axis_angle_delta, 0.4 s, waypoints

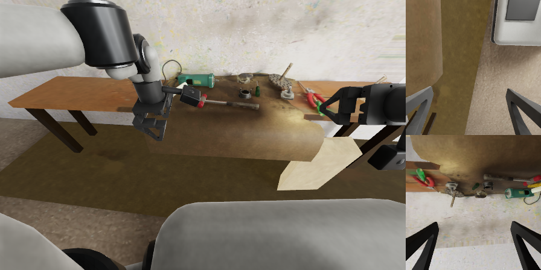R 322 -251 217, 79 1 -62, 0 100 2, 89. L 356 179 153, 3 0 -100, -100 1 -3, 89. Base. Camera 62 61 411, 70 2 -72, -1 -100 -3

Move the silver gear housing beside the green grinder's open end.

left position: 0.0 0.0 0.0
base: 2.0 -0.3 0.9
